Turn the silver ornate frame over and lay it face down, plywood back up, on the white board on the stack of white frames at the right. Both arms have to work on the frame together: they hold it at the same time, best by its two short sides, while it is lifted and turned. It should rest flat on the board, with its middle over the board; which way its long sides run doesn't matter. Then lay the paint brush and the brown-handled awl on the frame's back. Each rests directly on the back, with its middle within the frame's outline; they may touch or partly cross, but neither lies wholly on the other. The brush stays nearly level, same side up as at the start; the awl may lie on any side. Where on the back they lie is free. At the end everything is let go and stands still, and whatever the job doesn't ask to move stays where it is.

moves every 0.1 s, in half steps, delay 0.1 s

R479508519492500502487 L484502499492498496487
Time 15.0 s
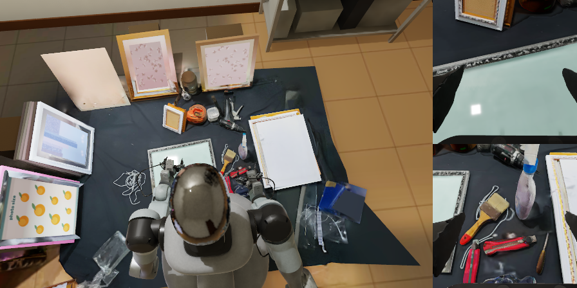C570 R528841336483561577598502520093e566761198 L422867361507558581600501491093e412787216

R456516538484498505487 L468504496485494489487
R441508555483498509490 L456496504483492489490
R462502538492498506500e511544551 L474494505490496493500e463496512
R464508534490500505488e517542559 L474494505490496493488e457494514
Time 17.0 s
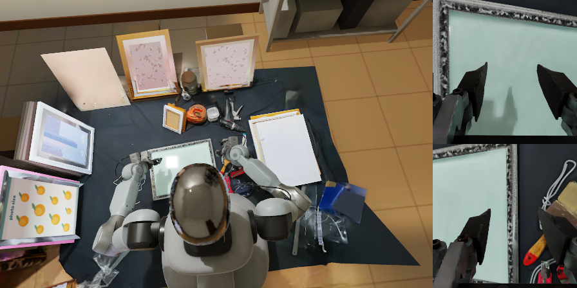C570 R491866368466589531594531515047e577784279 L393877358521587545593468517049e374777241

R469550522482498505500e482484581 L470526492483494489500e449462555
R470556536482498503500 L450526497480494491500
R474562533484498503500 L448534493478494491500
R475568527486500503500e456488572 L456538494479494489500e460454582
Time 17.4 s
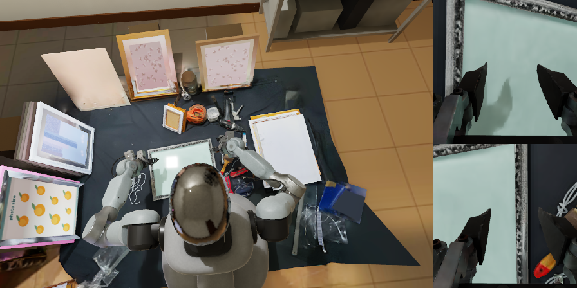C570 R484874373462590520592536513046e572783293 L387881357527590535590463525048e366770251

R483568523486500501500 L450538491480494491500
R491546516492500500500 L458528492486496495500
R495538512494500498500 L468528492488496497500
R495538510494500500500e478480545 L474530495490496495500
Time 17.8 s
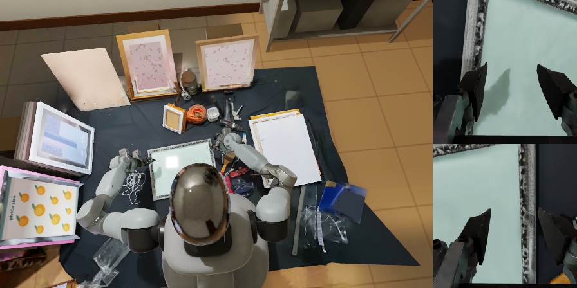C570 R480885376460591513591539511046e564781303 L381887357532591526586460532048e361763265

R491534510494498502500e479476551 L474530497490496495500
R503532510496498498500 L478526495490496497500e503486550
R500526506 L480520497494498498500
R496520504496500500500 L484516497496500498500
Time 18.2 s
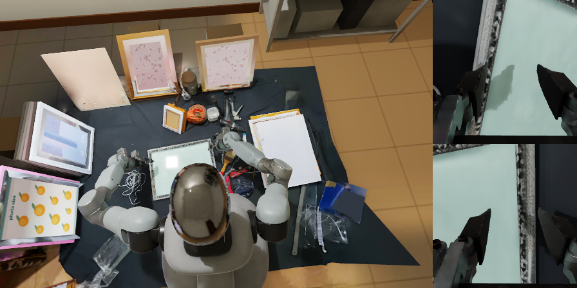C570 R478891378459591509591540510046e560778310 L378892356535591521584459537048e361761274

R498516506e486480533 L486516495494498500500
R498516506e490474538 L488512499494498500500
R504516506498498498500 L490512499
R502518502 L486514497496500498500
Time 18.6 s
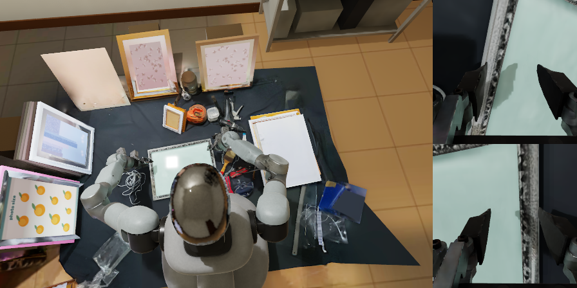C570 R477894379458591508591541509046e557775315 L376895356536591519583459539048e363760280

R500510502 L492508498e506492528
R500504500e495488514 L490504499
Re499488514 L494500498
R506500502
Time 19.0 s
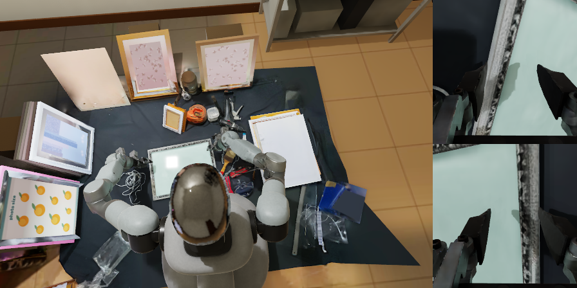C570 R476895379458591507591541508046e555774317 L375896356537591517582459540048e364760284

R506502502
R504502502
hold
hold
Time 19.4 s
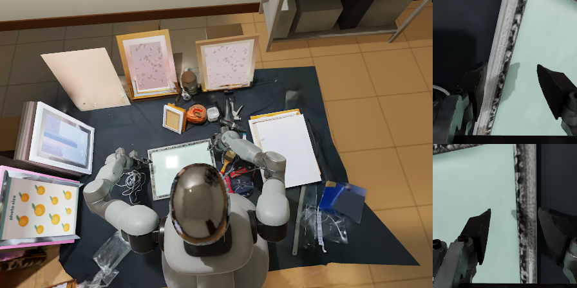C570 R477896379459591507591541509046e555774318 L374896356537591517582459540048e364760284

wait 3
R500504498 L502506500
R502510496 L504512498
R502512496 L504512498
R502514494e491490514 L502514496
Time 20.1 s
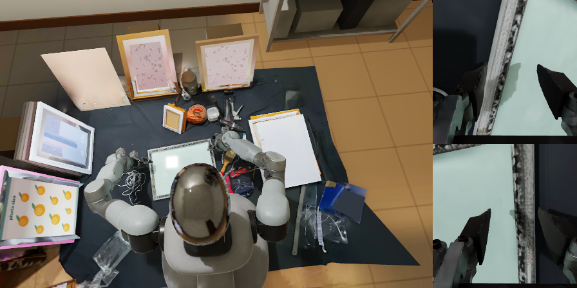C570 R477896379458591507591541508046e554774318 L375897356537591518582459540048e365760285

R500514496e489488517 L500514498e507498518
R504514500 L500514498e507496520
R500510500 L496510498
R500508500 L498508500
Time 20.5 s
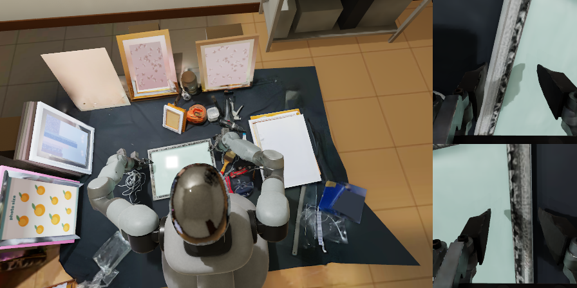C570 R477899379458591507591541508046e553772320 L375899355537591517582459540048e366760287

R500508500 L500508500
R500508498e491490514 L500508500
R500508498e491488514 L498508498
R502506500 L500506498e503496514
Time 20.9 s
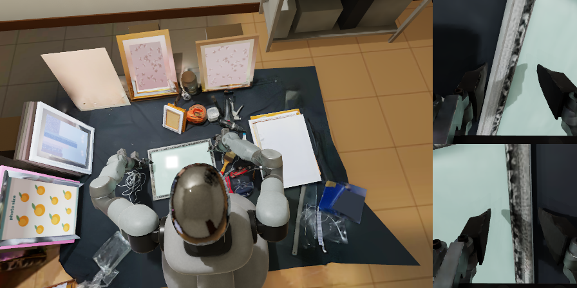C570 R477900379458591507591541508046e552772321 L375900356537591518582459540048e367761289

R500506500 L502506498e505494516
R498504500 L500506500
R498506498 L500506500
R498506498 L500506500
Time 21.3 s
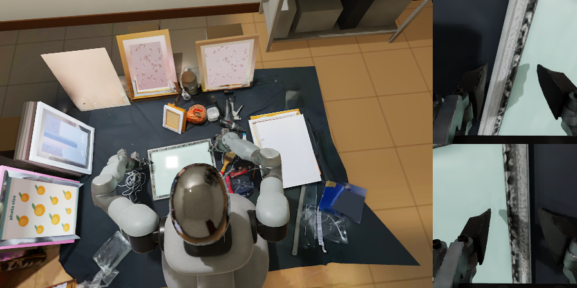C570 R477901379459591507591541508046e550771322 L375901356537591518582459540048e368761290

R498508496e489492509 L500508500
R500500500 L500500500
R500500500500500500500 L500500500
L500498500
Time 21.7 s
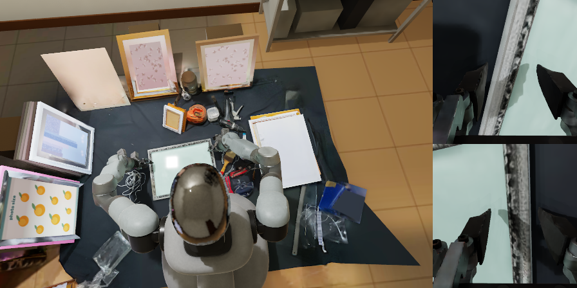C570 R477901380458591507591541508046e549770323 L375901356537591518582459540048e369761291

hold
R502502494
R505504490498498498500
R504506492
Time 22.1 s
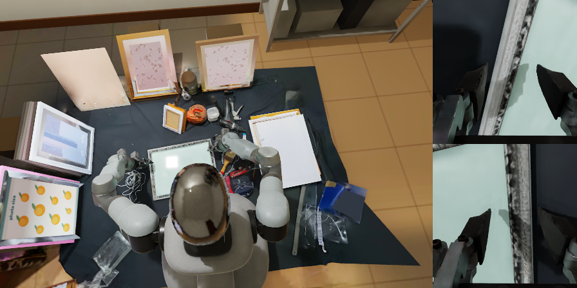C570 R477901379458590507591542508046e550770323 L375901356537591518582459540048e369761291

R502508494
R500500500500500500500
R500500500
hold
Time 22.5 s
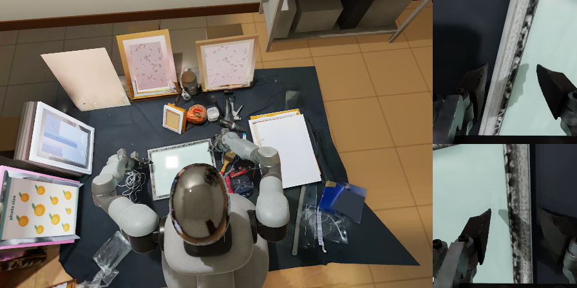C570 R477901379458591507591541508046e549770323 L375901356537591518582459540048e368761291

hold
R496498496 L508500498
R490496491 L516498499
R486496491 L522496501
R484498493 L520498503
